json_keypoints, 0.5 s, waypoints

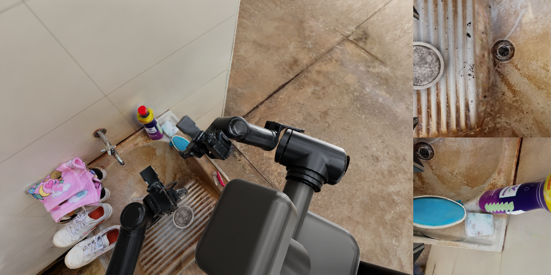R 351 -211 130, 59 -5 -81, -14 -99 -4, 83. L 302 12 53, -2 -1 -100, -42 -91 2, 103. Camera 152 6 918, 17 -33 -93, -88 -47 0
{"right": {"points": [280.8, -204.8, 227.0, 358.5, -159.7, 132.3, 344.5, -261.7, 128.3]}, "left": {"points": [304.7, 13.0, 173.3, 275.9, -43.9, 54.4, 327.7, 68.0, 52.3]}}

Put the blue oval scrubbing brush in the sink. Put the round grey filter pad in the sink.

{"right": {"points": [301.1, -199.6, 186.6, 369.0, -161.1, 81.8, 347.2, -262.4, 81.7]}, "left": {"points": [288.0, 21.0, 103.1, 240.3, -21.2, -16.0, 283.1, 95.1, -9.7]}}
